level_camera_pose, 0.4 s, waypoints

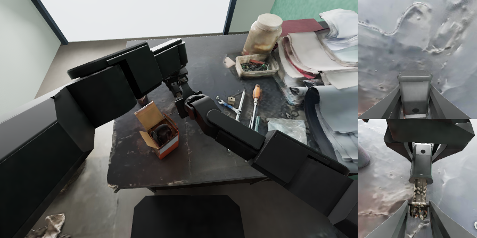R 5 509 377, -34 67 66, 89 -1 46, 30. L -32 515 461, 0 100 0, 91 0 41, 34. Base. Camera 547, -2 86 50, 100 2 0
R501627344466567566589499546030 L492629365500600500591500541034 B500500500

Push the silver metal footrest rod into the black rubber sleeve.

R498627349465567565588499548000 L491628365499600501590501543000
